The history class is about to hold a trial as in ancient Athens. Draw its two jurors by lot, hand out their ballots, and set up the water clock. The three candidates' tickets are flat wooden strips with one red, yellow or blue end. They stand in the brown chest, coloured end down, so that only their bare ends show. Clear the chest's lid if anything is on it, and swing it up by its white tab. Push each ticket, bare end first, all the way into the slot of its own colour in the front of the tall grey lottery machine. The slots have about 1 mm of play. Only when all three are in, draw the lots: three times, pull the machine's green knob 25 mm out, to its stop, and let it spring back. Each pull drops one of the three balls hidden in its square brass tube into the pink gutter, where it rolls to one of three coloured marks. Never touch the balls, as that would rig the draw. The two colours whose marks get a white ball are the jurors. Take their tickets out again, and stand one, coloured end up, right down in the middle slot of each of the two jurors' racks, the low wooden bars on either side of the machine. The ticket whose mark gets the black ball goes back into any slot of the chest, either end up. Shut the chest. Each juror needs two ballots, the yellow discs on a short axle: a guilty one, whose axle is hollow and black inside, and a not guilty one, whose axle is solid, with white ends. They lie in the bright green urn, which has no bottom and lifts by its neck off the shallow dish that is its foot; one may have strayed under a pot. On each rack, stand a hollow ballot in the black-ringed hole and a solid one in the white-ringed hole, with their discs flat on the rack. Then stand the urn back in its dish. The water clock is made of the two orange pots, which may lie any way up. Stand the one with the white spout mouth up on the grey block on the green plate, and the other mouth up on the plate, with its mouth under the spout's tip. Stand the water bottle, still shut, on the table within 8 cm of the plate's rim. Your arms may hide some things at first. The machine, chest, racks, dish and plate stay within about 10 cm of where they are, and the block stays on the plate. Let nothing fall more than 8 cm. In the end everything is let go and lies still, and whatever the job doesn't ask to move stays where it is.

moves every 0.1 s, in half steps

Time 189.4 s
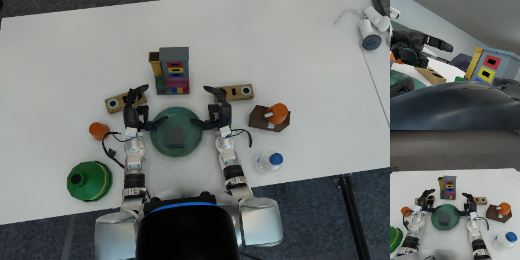C573 R504661323408476531538461584096e534660250 L471655322587478545450463579096e457659243

R507508488493496473490 L487512483490512525490
R515516476487492446490 L475524467480522550490
R515518469482488426483 L469530456472528569484
R511514470481486422487 L472530453468526572487
R515516469479488423482 L467532450466522572480
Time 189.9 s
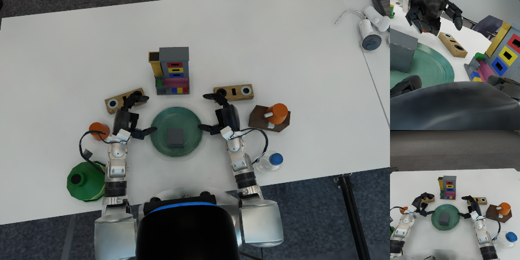C573 R507665317405521523513459591080e542660245 L465661313593522528481465592080e445656238

R519520469479488423486 L465534449464518573485
R521520470479490423481 L458536448464512573479
R523522469481490422486 L454538448465506575485
R525520469481492422482 L449540445465500577477
R527520469481492422487 L444540442465496577482
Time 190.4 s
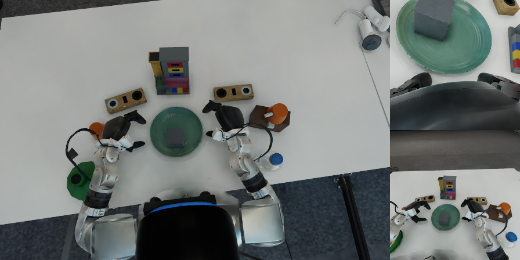C573 R511670310433574504481477595055e551657247 L458670300568574504506490599050e434649233

R528520470481494422482 L452546454474492560484
R530522470483494422487 L459552467484492543491
R525532475487496439488 L471534484494494524495
R520542483491498457493 L477514498499494515500
R515532494497502478495 L481500505502494510500
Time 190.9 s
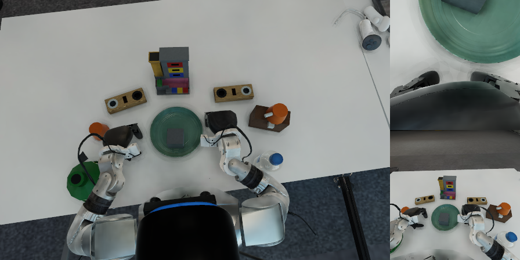C573 R515677303473596490468500595039e554654254 L454678293550587495506503600039e431647231

R511512503500504490500 L481498507504494507500
R508500506 L483496506503496505500
R508498506 L483494506503496505500
R508496506 L487494505503496505500
R508496506 L491496504
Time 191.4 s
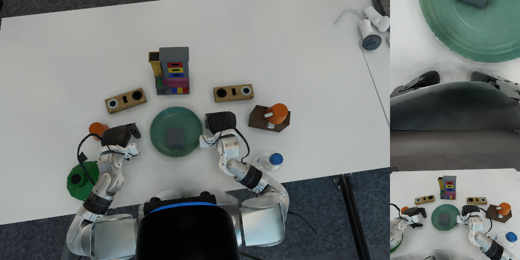C573 R515678303475596490468502595038e553654254 L452678294547588496504502600039e431647231

R506498507 L495498503
R503498505
R503498503
hold
hold
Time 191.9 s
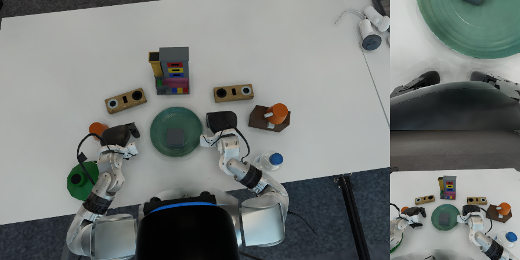C573 R516678304475597491470501595038e553654254 L452678294547588497503501600039e431647231

hold
hold
hold
R500502500 L502504500
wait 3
R496516499 L508512500
R496518499 L510514500
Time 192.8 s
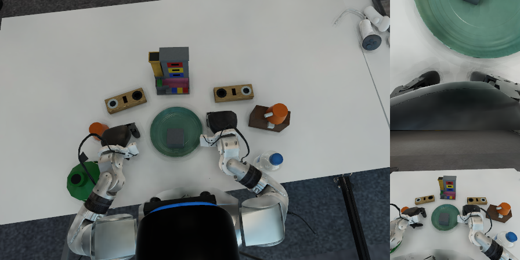C573 R516678304475597492470500595038e553654254 L452678295547588498503501600038e432647231

R495518497 L508514498
R497512495 L509514494
R497514495 L507512494
R499510494 L505510495
R499506494 L505508495
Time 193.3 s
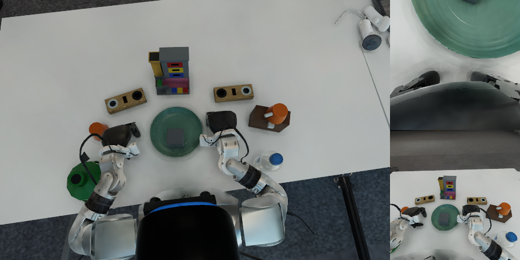C573 R515679305475597493470499596038e553655254 L452679295546589499503500600038e432648232

R500504494 L504506493
R500504494 L504506493
R499506494 L502504493
R499508494 L504506493
R499510494 L505506495
R497512495 L505508495
R496514493 L507510494
R496512493 L507512494
R499510494 L507512494
R500506494 L505510495
R500504494 L505508495
R499504494 L505508495
R499504494 L505506495
R499506494 L502504493
R499508494 L502504493
R500500500500500500500 L500500500500500500500
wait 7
R504480484500498502500 L497472497
R509460471 L494442493
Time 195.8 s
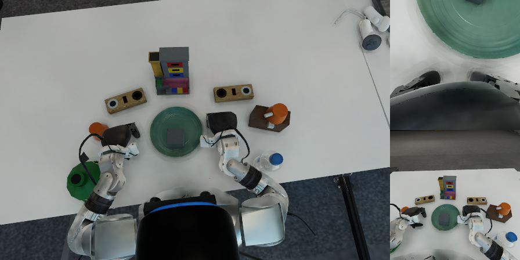C573 R516679304475597491470501595037e553654254 L452678295546589498503501600038e432647232

R523452476507490511516 L485420489
R534456487511486518516 L478414487503500497500
R539462492510480522511 L475418482
R518468500509486518508 L483444488
R521452495510478516513 L469436477501502498507
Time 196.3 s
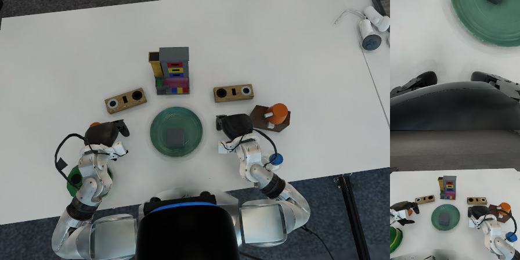C573 R524671299467594492461494592044e565647246 L447661291546589498504501600038e426640229

R532436486510468514512 L452420463500504498507
R537418474509456510510 L431408447501506498510
R524404471510452508508 L424408445503506495509
R517408475512458505507 L423428447505506497515
R513420478509464504506 L427442454506506499514
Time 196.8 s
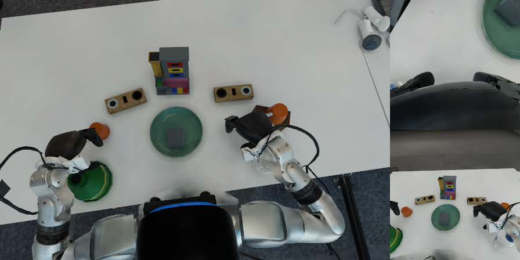C573 R531656293468594485436490576050e575634239 L433646279548587494507503600044e424634219

R514430480507468502506 L433458453506506499511
R512454489505480503505 L453472468504502499509
R516452488505480503505 L453490466504502499513
R520446483504476501505 L447504460501504498513
R522440482504474499505 L441508455501504496511
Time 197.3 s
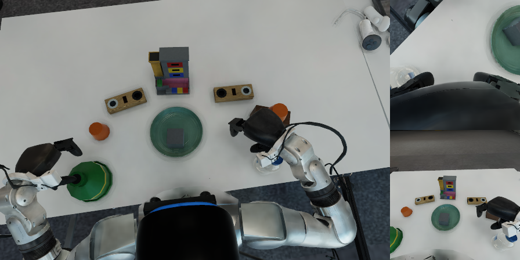C573 R534645288472594482422488561050e577628237 L421644271549587493510502599052e426634214

R534438477500474502505 L449524459501504498512
R547440472497474503505 L454542464501504498510
R545448474497480503505 L464544470501502498508
R553472481489494505505 L477526483500500500507
R558494484483504506505 L492508492500500500506
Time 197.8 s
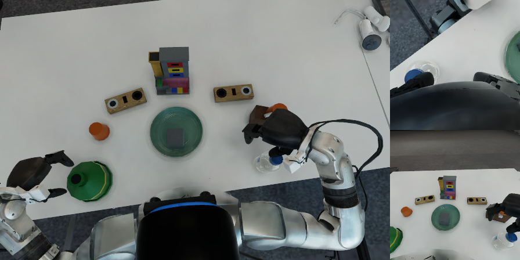C573 R542637283477594474413492549051e578625236 L414651265550586493512501599058e428635212

R559502488481510507505 L497500497500500500506
R538498495489508505505 L497498497502500500505
R528500497491508504505 L497498497502500500505
R526502498491508506505 L498496499502500500505
R528504497491508506505 L498496499502498500505
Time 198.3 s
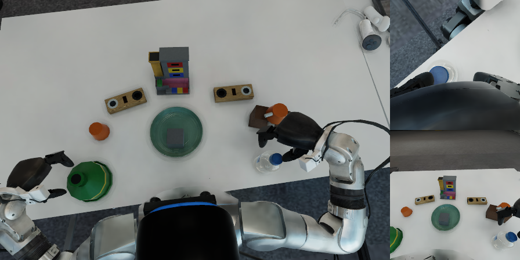C573 R552640280474590464417498555051e578625234 L413651265550586492513502599058e428635212

R524502498493508506505 L500496500502500500505
R518502498493506506505 L500496500502500500505
R516500498495506505505 L500498500500500500505
R516500500495506505505 L500500500500500500505
R515500501495506505505 L500500500500500500505
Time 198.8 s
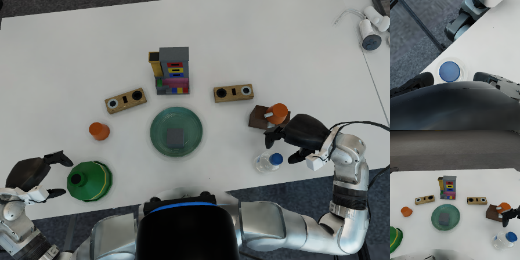C573 R556641280473588461419501559051e578625234 L413650265550586493512501599058e428635212

R515500501495506505505 L500500500500500500505
R508496500497504505505 L500500500500500500505
R504494501499502504505 L500500500500500500505
R500492502501502506505 L500500500500500500505
R500492502501502506505 L500500500500500500505
R500492502501502506505 L500500500500500500505
